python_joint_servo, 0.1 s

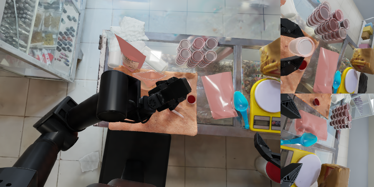R joints 55 -21 -58 -134 -31 31 50, 266 -442 137, 75 31 -59, 38 -93 -1, 103. L joints -26 14 -43 -128 61 83 37, 364 -121 106, 46 -55 -70, -80 -60 -5, 45. Camera 228 15 773, 13 2 -99, 16 -99 0
right.servo_j([0.967, -0.364, -1.004, -2.347, -0.541, 0.534, 0.874])
right.gripper.move(0.103)
left.servo_j([-0.458, 0.243, -0.746, -2.236, 1.065, 1.452, 0.644])
left.gripper.move(0.045)

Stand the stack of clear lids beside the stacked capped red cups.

left.servo_j([-0.405, 0.127, -0.800, -2.076, 0.965, 1.322, 0.769])
left.gripper.move(0.040)
